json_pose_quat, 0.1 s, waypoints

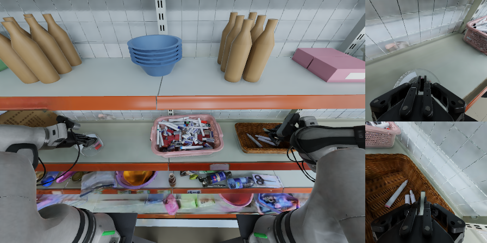R 455 -470 53, 71 25 -66, 64 -62 45, 13. L 396 483 47, 55 -33 -77, -48 -88 3, 14. Camera -28 0 622, 70 1 -71, 1 -100 -1
{"right": {"position": [0.455, -0.470, 0.053], "rotation": [0.060, 0.803, 0.430, 0.408], "gripper": 0.013}, "left": {"position": [0.396, 0.483, 0.047], "rotation": [0.097, 0.913, -0.227, 0.325], "gripper": 0.014}}

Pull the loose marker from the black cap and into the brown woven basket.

{"right": {"position": [0.461, -0.474, 0.045], "rotation": [0.065, 0.805, 0.425, 0.410], "gripper": 0.000}, "left": {"position": [0.397, 0.490, 0.044], "rotation": [0.082, 0.915, -0.228, 0.323], "gripper": 0.000}}
